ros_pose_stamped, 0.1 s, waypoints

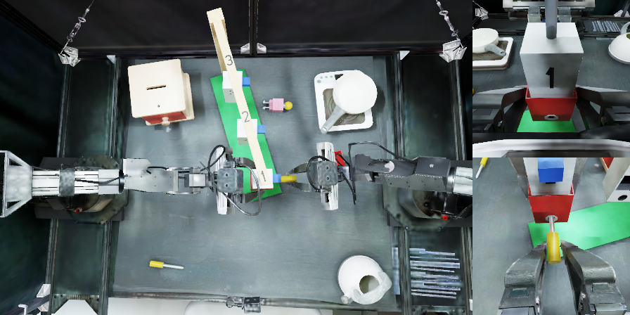R 32 -96 147, -4 83 -55, 100 5 -1, 15. L 28 -18 162, 3 -89 -45, -100 -4 0, 49. Camera 3 2 851, 11 5 -99, 1 -100 -5
right_pose: {position: {x: 0.0323, y: -0.0959, z: 0.1467}, orientation: {x: -0.609, y: -0.636, z: -0.325, w: 0.346}}
right_gripper: {position: 0.0147}
left_pose: {position: {x: 0.0283, y: -0.0183, z: 0.1616}, orientation: {x: 0.613, y: -0.591, z: 0.379, w: 0.364}}
left_gripper: {position: 0.0490}

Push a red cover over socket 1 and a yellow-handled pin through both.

right_pose: {position: {x: 0.0321, y: -0.0843, z: 0.1473}, orientation: {x: -0.609, y: -0.634, z: -0.323, w: 0.351}}
right_gripper: {position: 0.0114}
left_pose: {position: {x: 0.0285, y: -0.0178, z: 0.1591}, orientation: {x: 0.612, y: -0.592, z: 0.377, w: 0.366}}
left_gripper: {position: 0.0376}
